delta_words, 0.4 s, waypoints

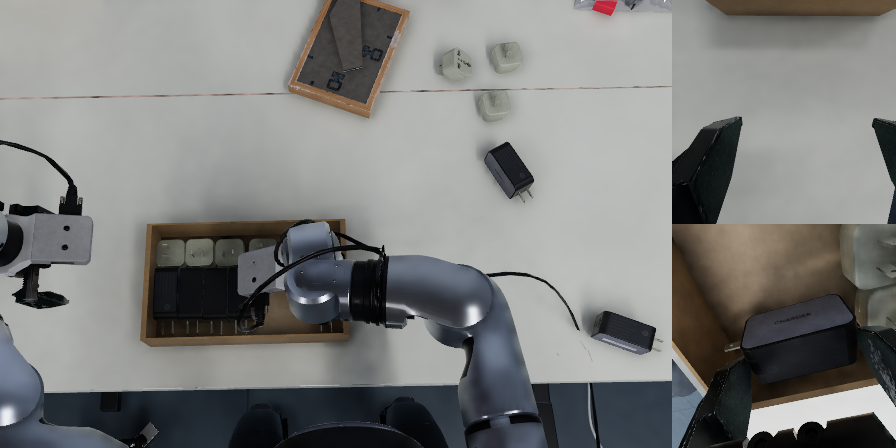R -13 873 204, 8 100 -1, -3 2 100, 66. L -312 804 214, 26 97 1, 3 0 -100, 72. Camera 917, 0 95 31, 100 0 0

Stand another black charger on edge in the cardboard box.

R up 3 tipaway 0 open 15 L right 0 tipaway 0 close 1
